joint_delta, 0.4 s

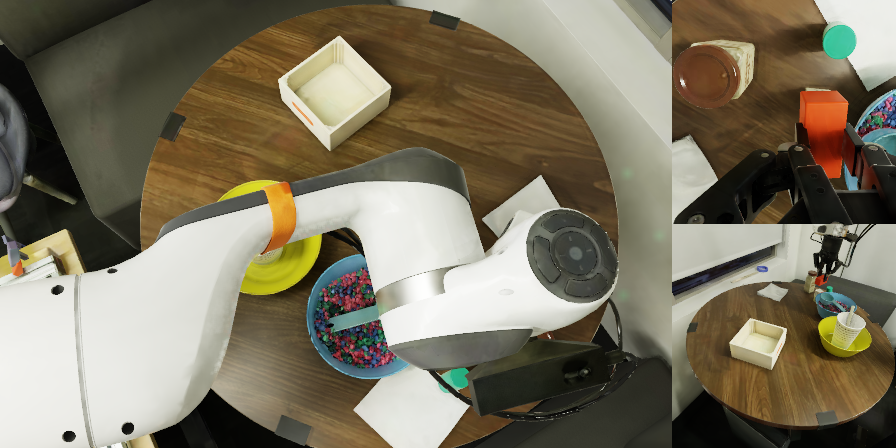R joints -34 22 19 -87 -7 110 -92, 639 -222 118, 2 -1 -100, -97 24 -2, 28. Camera 442 -228 827, 14 27 -95, 89 -46 0

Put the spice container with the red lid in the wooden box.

R503506500534502461500472
